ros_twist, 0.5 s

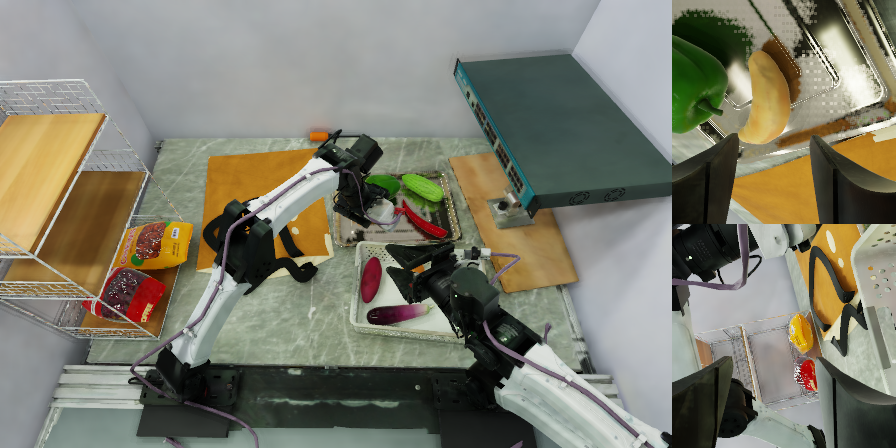R 215 -120 203, 85 46 -25, -24 -9 -97, 59. L 430 -52 82, 16 -33 -93, -77 55 -32, 49. Camera -150 -24 888, 55 3 -84, 2 -100 -2

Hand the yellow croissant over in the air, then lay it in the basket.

right_twist: {linear: {x: 0.000, y: 0.000, z: 0.000}, angular: {x: 0.00, y: 0.00, z: 0.00}}
right_gripper: {position: 0.058}
left_twist: {linear: {x: 0.024, y: 0.006, z: -0.020}, angular: {x: 0.24, y: -0.21, z: 0.05}}
left_gripper: {position: 0.048}
